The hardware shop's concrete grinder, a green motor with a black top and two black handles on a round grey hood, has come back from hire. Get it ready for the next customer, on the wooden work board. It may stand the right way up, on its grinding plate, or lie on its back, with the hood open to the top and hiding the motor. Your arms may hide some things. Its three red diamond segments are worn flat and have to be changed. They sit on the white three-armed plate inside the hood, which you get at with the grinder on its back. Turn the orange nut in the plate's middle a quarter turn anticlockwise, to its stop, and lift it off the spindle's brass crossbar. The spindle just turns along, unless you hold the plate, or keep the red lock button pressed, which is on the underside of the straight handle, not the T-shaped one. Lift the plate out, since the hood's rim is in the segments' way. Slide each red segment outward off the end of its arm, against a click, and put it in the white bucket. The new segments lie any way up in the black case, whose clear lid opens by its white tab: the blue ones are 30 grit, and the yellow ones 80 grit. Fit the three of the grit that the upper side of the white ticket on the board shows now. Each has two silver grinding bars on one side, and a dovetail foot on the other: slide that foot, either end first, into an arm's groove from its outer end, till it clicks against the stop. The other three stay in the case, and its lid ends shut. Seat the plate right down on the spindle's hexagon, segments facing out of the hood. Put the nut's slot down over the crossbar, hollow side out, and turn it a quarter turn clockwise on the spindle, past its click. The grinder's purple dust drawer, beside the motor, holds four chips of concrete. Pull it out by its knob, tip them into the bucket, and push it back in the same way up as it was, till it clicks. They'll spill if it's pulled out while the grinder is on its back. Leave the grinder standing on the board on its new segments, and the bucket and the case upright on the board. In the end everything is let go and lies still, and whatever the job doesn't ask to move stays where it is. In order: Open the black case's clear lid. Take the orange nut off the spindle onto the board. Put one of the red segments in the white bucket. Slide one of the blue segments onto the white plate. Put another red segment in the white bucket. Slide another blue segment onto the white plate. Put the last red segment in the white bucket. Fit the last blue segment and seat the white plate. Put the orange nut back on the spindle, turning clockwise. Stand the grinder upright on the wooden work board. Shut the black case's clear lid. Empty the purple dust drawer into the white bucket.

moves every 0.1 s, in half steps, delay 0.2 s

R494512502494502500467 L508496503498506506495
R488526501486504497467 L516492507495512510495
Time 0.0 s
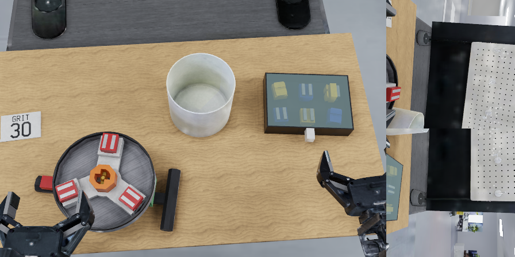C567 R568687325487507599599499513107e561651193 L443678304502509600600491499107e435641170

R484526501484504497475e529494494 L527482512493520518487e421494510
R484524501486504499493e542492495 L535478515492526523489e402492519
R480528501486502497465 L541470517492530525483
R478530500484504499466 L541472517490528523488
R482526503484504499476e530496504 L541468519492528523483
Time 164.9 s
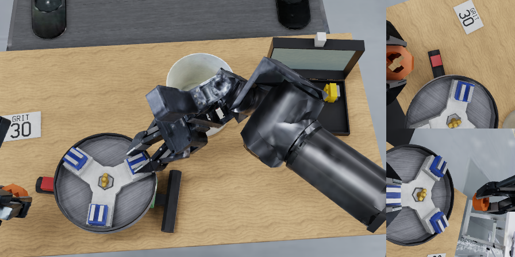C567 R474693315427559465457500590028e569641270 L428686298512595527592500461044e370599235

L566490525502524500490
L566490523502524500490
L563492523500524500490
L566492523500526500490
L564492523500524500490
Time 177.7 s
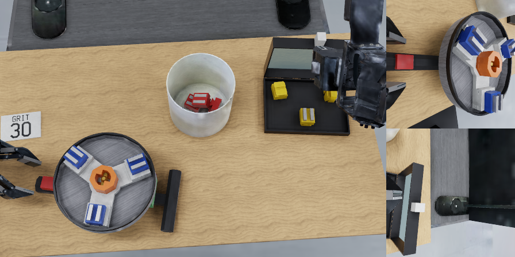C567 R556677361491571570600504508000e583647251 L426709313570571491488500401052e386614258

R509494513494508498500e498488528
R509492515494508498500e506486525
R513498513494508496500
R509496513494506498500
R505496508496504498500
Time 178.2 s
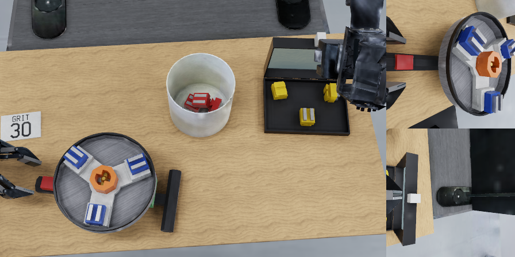C567 R559676364499575566600501500000e581646257 L426709313570571491488500401052e386614258

R502494506
Re510494503
Re512494501
hold
hold
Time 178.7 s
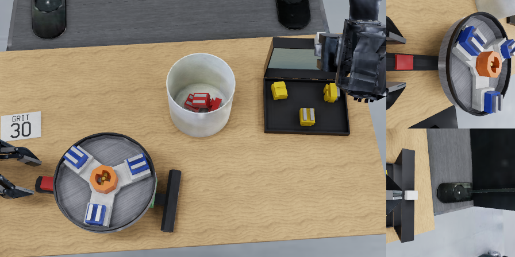C567 R560676365502576565600499497000e580645259 L426709313570571491488500401052e387614259

hold
L512518499
L522534500
L524540498500502500500
L512528499
L508522499
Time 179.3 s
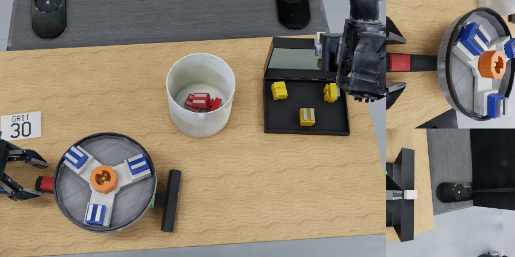C567 R560676365502576565600499497000e581644260 L429713313570571491488500401052e389617260

L508518501
L510518499
L506512500
L504510500
L506510500
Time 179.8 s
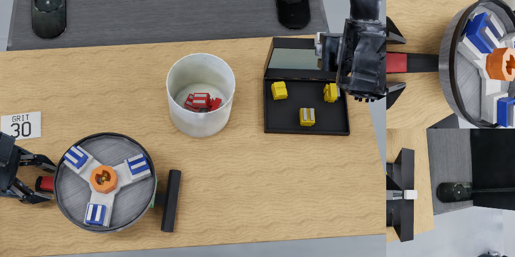C567 R560676365502576565600500497000e581644260 L432718312570571491487500401052e394622261

L508512501
L508514501
L504510500
L500504498500500500460
L498500500500500500460
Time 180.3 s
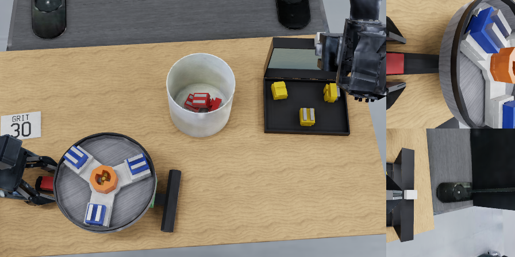C567 R560676365502576565600500497000e581644260 L433721313570571491487500401052e396624261

L500500500500500500460
L498500500500500502472
L498500500500500502471
L500500500500500500471
hold
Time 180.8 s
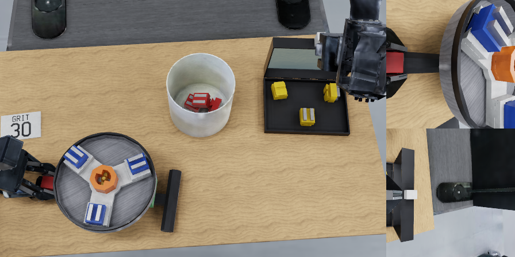C567 R560676365502576565600500497000e581644260 L433721312570571491487500401030e397624261

hold
hold
hold
L500482494500496506490
L503464486501494512490
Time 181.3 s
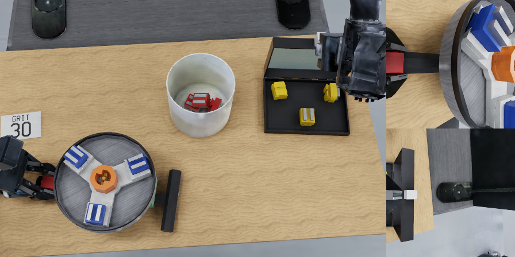C567 R560676365502576565600500497000e581644260 L433721312570571491487500401030e395623261

L508434479503490518490
L511444483501492512490
L520424475503490514490
L530410470502484522490
L541394467502484522490
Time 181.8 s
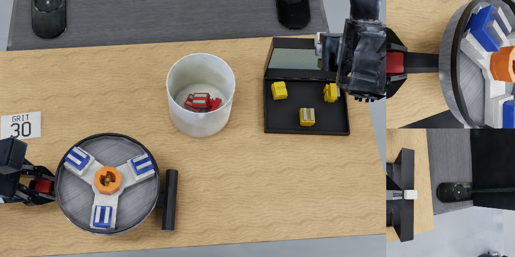C567 R560676365502576565600500497000e581644260 L433712308560580496496498400030e381607255

L560392470503486518490
L564396471503484518490
L573404483503488514490
L581410492503490512490
L588418502503492510490
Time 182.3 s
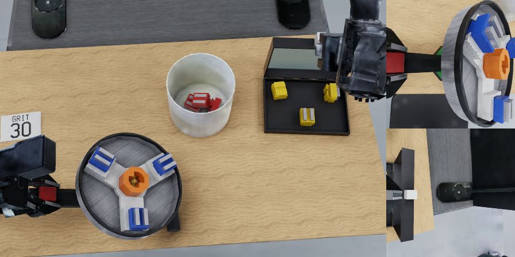C567 R560676365502576565600500497000e581644260 L442691299541591504514498401030e373592248

L592422509503496508490
L555452512
L521478512
L500496506
L500496506
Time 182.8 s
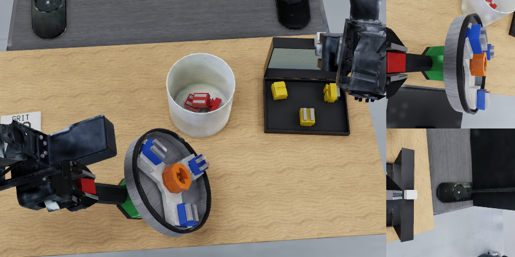C567 R560676365502576565600500497000e581644260 L459675298534594506520499402030e379588260

L500496506
L500496506
L500496506
L500496504
L500498504
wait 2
L488508497503498492490
L475518492503496484490
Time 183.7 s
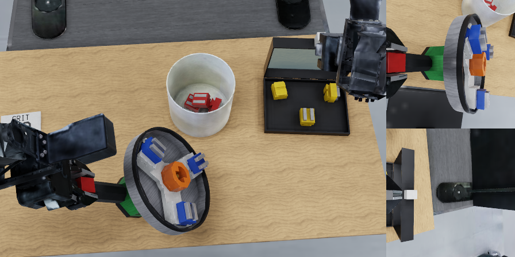C567 R560676365502576565600500497000e581644260 L459675299534594507520500402030e378589258

L456536477502494476490
L450546468504494472490
L458542471502494478490
L462544471502494478490
L458552469502494474490
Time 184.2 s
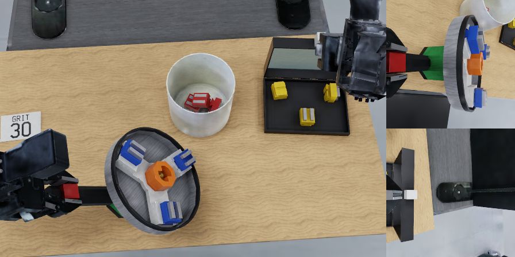C567 R560676365502576565600500497000e581644260 L451680297550585514524502403030e370591242

L460548469499492480490
L464552469501494480490
L464560467504494474490
L466554467501492480490
L470556470501494480490
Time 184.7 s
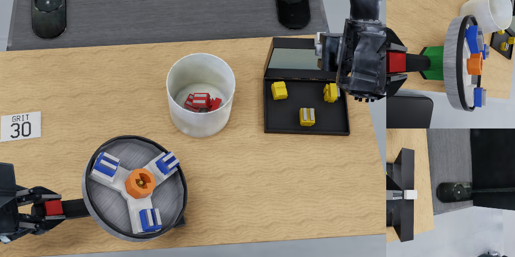C567 R560676365502576565600500497000e581644260 L443690293567571521528501404030e368594231

L474564470506494474490
L476556472503494480490
L482556473503496482490
L486556473503496480490
L486556473503496480490
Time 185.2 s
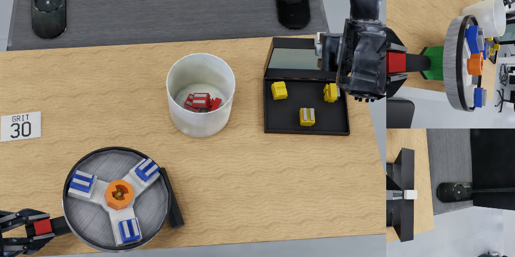C567 R560676365502576565600500497000e581644260 L437702288579554529534501406030e371603233

L490538479501498490490
L493532479501498492490
L495530482501498490490
L497530484501498492490
L497526486500500494490
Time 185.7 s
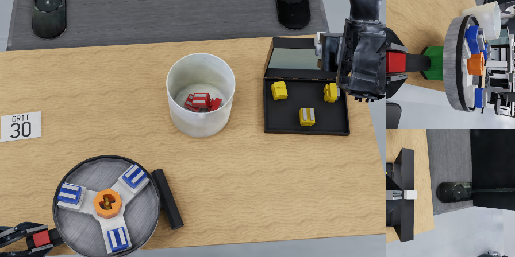C567 R560676365502576565600500497000e581644260 L435710285585542534537500407030e377617237

L497520486500500496490
L499520486500500496490
L499520486500500496490
L499520488500500494490
L499520488
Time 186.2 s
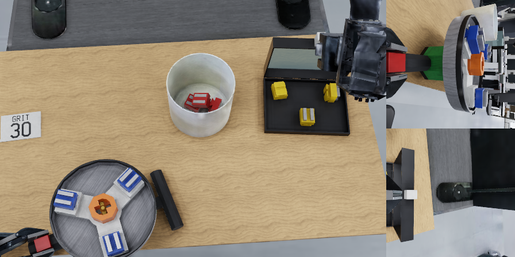C567 R560676365502576565600500497000e581644260 L434715284586536536538500408030e383626237

L501514488498500498515
L501508490498500500515
L501504492498500500514
L500504494
L500504494
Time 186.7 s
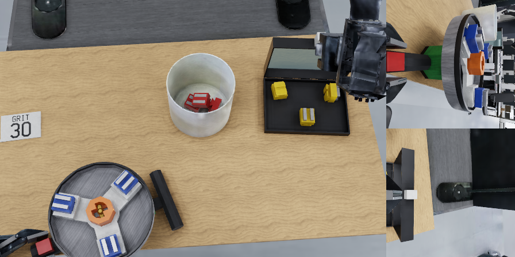C567 R560676365502576565600500497000e581644260 L434717283587533536539500408042e386631236

L501504492
L502504494
L502504494
L502504494
L502504494
L502504494
L500504494
L500502496
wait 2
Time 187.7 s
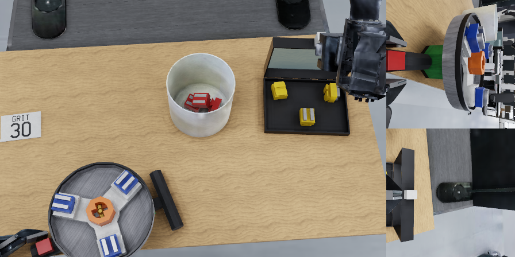C567 R560676365502576565600500497000e581644260 L434717283587533536539499408044e387631235

hold
L500506500502500496500
L500512502502500494500
L502518500502500494500
L500516504505500492500
L500514502504500494500
L500508500502498498460
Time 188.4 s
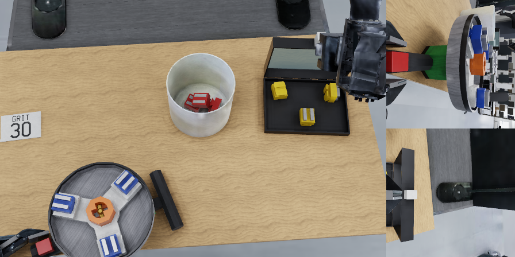C567 R560676365502576565600500497000e581644260 L434719284589528536538499408044e392637234

L494502502500498500460
L496500502500500500468
L498500502500500500471
L498500500502500502471
L498500500502498500471
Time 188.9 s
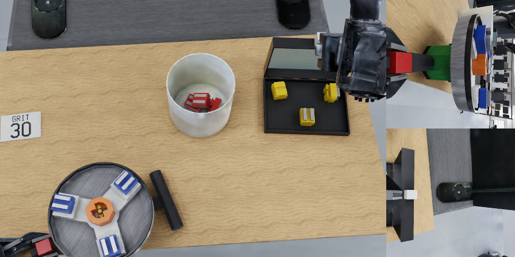C567 R560676365502576565600500497000e581644260 L435720284589526537538499408031e397642232

hold
hold
hold
hold
R501500520 L500484502495500508490
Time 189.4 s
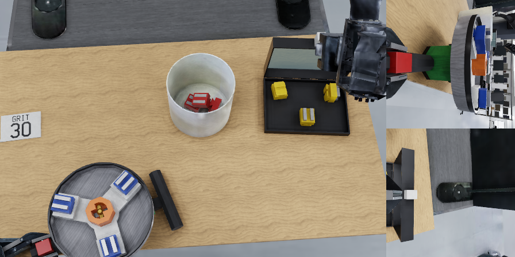C567 R560676365502576565600500497000e581644260 L435720284589526538539500408031e396641232

R501500540 L500466502493500516490
R504502560 L498442502492502521490
R503504570 L506432504490502521490
R503502568 L509428509493502518490
R501524544 L515424511492500521490
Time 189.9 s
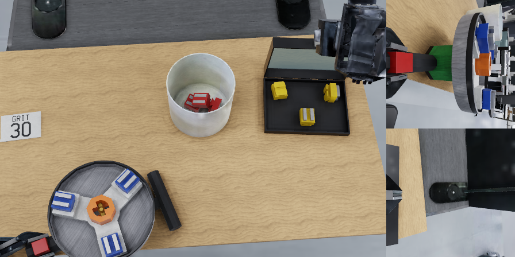C567 R560677374502576565600500497000e580641266 L434715283584540536539500408031e381623236

R500548524 L517420511490500525490
R500550506 L517432511495500518490
R500524472 L525432514495500518490
R498504444 L529430514490502525490
R498504450 L527438514495502516490
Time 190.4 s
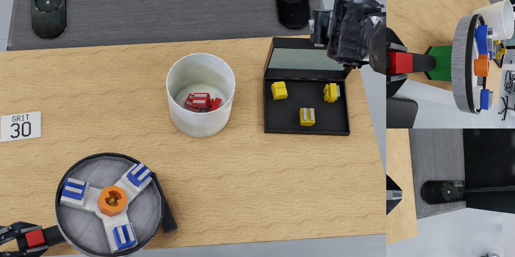C567 R560683382502576565600500497000e579637271 L435701284573561531539499408030e368598228

R498512450 L533438516497502516490
R498514440 L533438514492500523490
R498516448 L533442516497502518490
R499518454 L543448521499504512490
R497520454 L550448526497502512490
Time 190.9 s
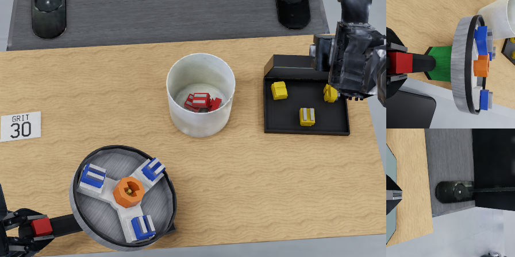C567 R560685369502576565600500497000e582643260 L440688286558578524540499408030e366591223

R498524450 L560442528497504514490
R498528452 L562440529499502512490
R499530454 L562440531499502512490
R499534454 L558440532499502512490
R498520472 L538458527504504506490
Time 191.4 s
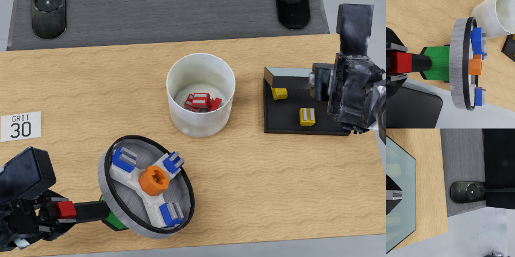C567 R559690358502576565600500497000e584647250 L452677290547586519541497409030e369590236

R498520478 L509456537501494510490
R499520480 L491446543493480518490
R499522480 L496448548497486512490
R497520482 L494454560499486510490
R497518482 L485460563495480516490
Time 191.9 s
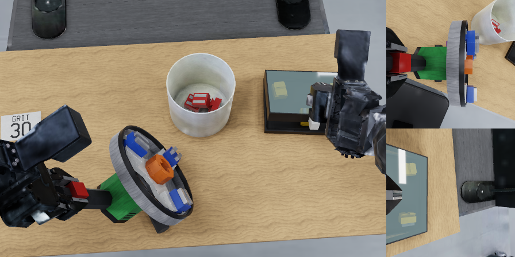C567 R560696352502576565600500497000e585649243 L456667296536592516547497412030e375586252

R497520480 L487458571499482514490
R497522482 L485458573497482514490
R497524484 L483460569493480516490
R497524484 L487462567495482514490
R499528484 L491476541509536513490
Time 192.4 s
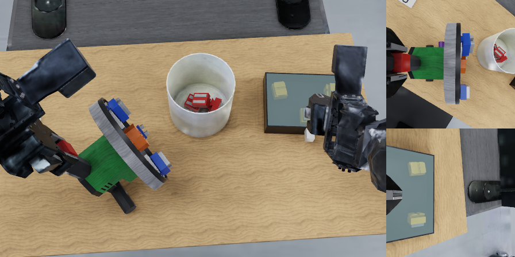C567 R559700348502576565600500497000e586650238 L452658309521597513561497420030e382581264

R499534482 L497490516517588513490
R499536480 L508490499519616515490e486454479
R499534482 L506488498521626518490e478438466
R501522488 L500486494519606517490e480444466
R501520490 L495490480516620523490e475448458
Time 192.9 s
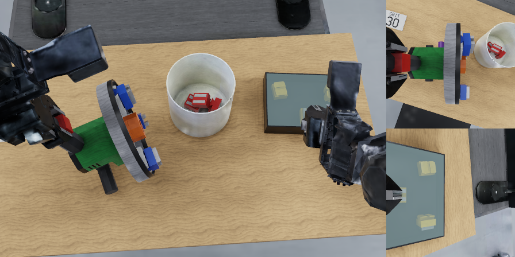C567 R559707345502576565600500497000e586650235 L451656317517597514531508405030e385576268

R501522490 L494496475518630525490e475458456
R499530488 L489498483520634526490e477470460
R499530490 L485502485520632526490e484480471
R499504484 L482502493515600519490
R498484478 L484500501511564513490
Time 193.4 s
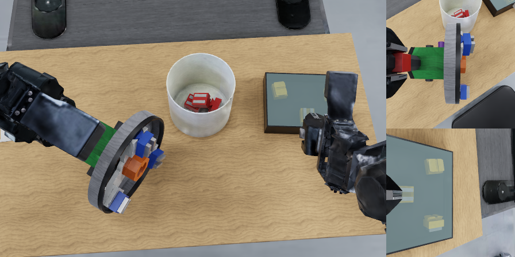C567 R559712343502576565600500497000e586650233 L453654316517597514441522422030e381568261

R498476478 L490498505508534507490
R499478482 L502494506506526502490
R499482486 L502494504506522502490
R499486488 L502494506506516502490
R499488490 L502494506504514500490
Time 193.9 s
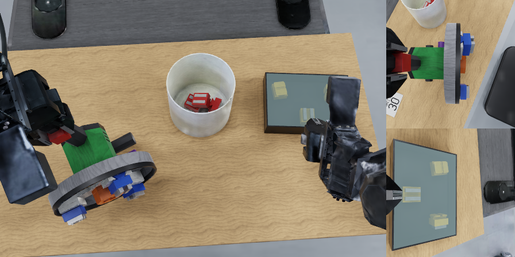C567 R559708339502576565600500497000e587650230 L451655315515598513410519460030e381566260

R499488488 L502494504504516500490
R499488488 L500494506504516502490
R499490490 L502496504504514502490
R498494494 L502496506510552507490
R498498496 L502494504517592511490
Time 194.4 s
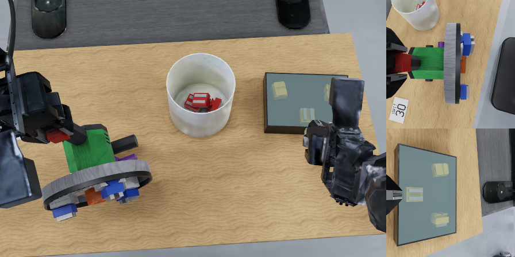C567 R559705337502576565600500497000e588650228 L451655315515598513405518474030e383565261

R500500498 L497492508519604513490
L501490510519604513490
L503490508511558509490
L506490504502514502490
L504494502
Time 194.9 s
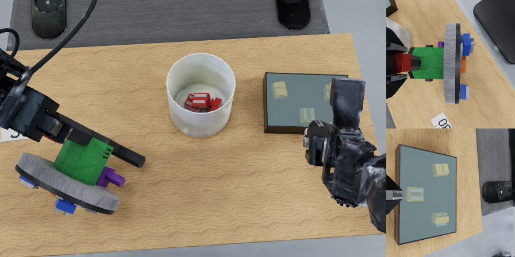C567 R559705337502576565600499497000e588650228 L450655315515598514414506550030e388561267

L504496504e496508500
L504496502e494508498
L502496502
L502494504
L502494504
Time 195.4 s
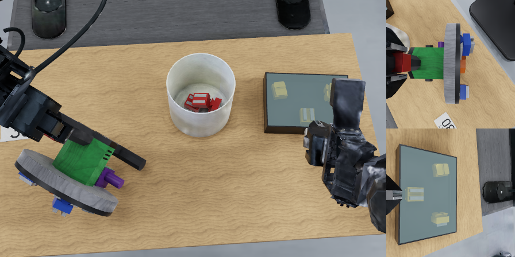C567 R559705336502576565600499497000e588650228 L451655315515598513415506553030e389562268

L502494504
L502494504
L504494504
L502496502
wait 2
L502502502506500496490
L502508504512498495490
L502518504521498491490
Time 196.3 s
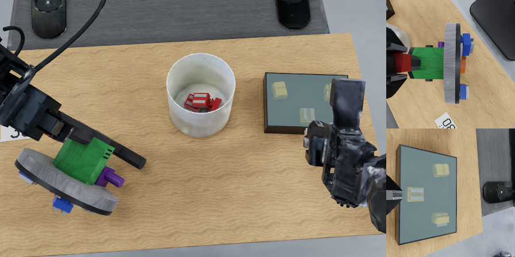C567 R559705336502576565600500497000e588650228 L451655316516598514415506553030e388562267

L502526500525500488490
L502530498527498486490
L504532496527498486490
L502532496527498488490
L502532496525498488490
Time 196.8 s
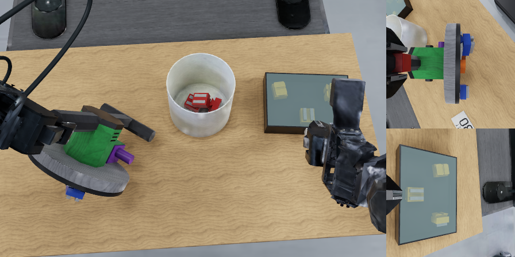C567 R559705336502576565600500497000e588650228 L451660318524590536415502552030e379570259

L504536494515500491490
L505540490
L495528480504500494490
L484516471511500493490
L473516452515498489490
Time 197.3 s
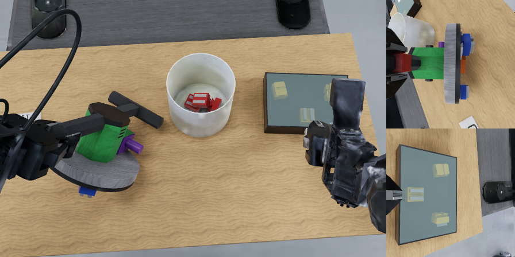C567 R559705336502576565600500497000e588650228 L451668318530582549415500552030e374579250

L472522440519500487490
L478520444515500487490
L480524444513500487490
L474530440517500487490
L476532444513498489490
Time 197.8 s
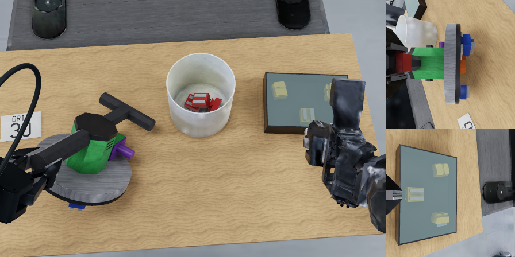C567 R559705336502576565600500497000e588650228 L443672308536570561415499552030e367587230

L478538442511498489490
L472546440513500487490
L474546442511500489490
L472552444511500491490
L472560442513500489490
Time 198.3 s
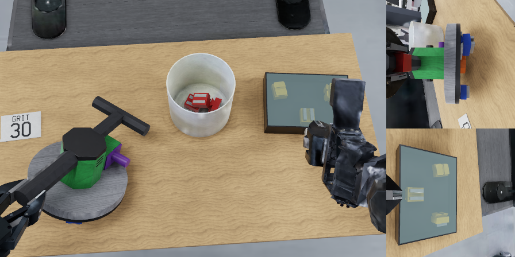C567 R559705336502576565600500497000e588650228 L437677297543554572414499552030e366591215

L476556448509500493490
L480558448506502494490
L483556453511502493490
L485556455508504495490
L490540467
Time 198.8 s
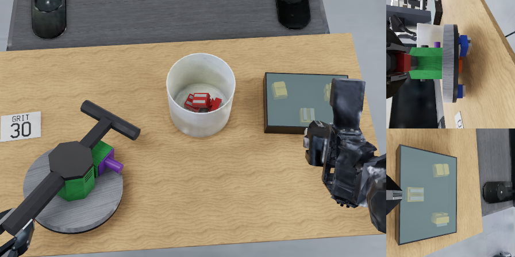C567 R559705336502576565600500497000e588650228 L431686288547538580414500551030e368597228

L496530474502502498490
L495526480506500496490
L495526480504502496490
L495522482502502496490
L497518484
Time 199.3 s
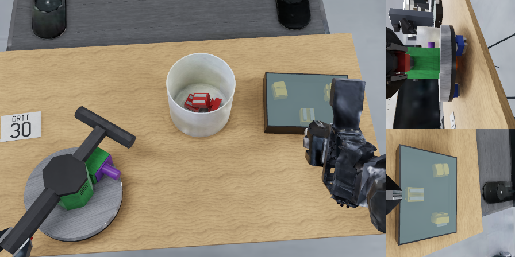C567 R559705336502576565600500497000e588650228 L429694283549531582414500551030e373608236

L499518486502500498490
L497518486
L497520486502502498490
L497520486
L499516486500500502525
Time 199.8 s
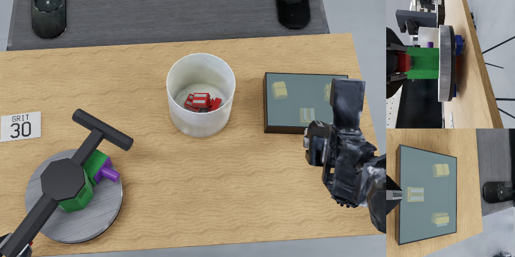C567 R559705336502576565600500497000e588650228 L428696281550526583414500551030e376614237

L499512488498500502525
L501508492498502500522
L502504494500502500506
L503504492
L502504494
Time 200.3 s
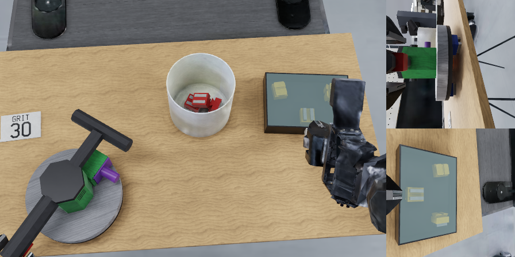C567 R559705336502576565600500497000e588650227 L427698280550525583414500552053e377617236

L500504494
L500502494
L502502494
L502502494
L500502496
L500502496
L500502496
L500502494
L500502494
L500502494
L500502494
L500502496
L500502496
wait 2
R480486495502494502514 L500482496494500502500
R463474489504488504511 L498462494490500505500
R435456481510476505533 L503438512483498509500
R416446474512468507525 L516426527477498512500
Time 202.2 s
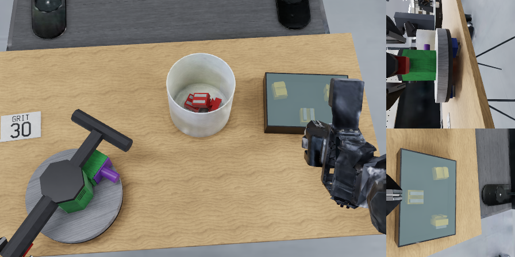C567 R557703336500576565600501500006e589650227 L428697279550529582415500552053e375613235

R416456474512470507526 L530438550481496509500
R428472477510474505514 L541456567488496505500
R434482477508476503508 L541472569489500507500
R431488479510478505500 L539478567487500507500
R427494479510478505500 L541482567487502507500
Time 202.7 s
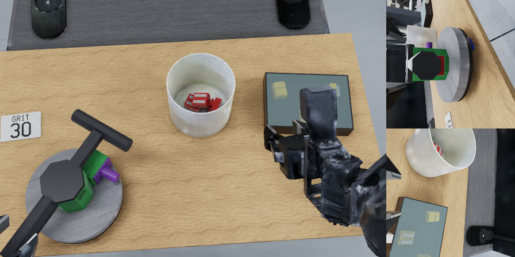C567 R538693330480569569597505524044e593647225 L432687287545549575414500551053e367593222

R426500474508478505500 L543484567487502507500
R453498485504486502500 L527486544494502506500
R455496487506486502500 L522490530498502504500e504500524
R441496486510480505500 L516502527494500506500
R426500476508476505500 L524500534494502504500
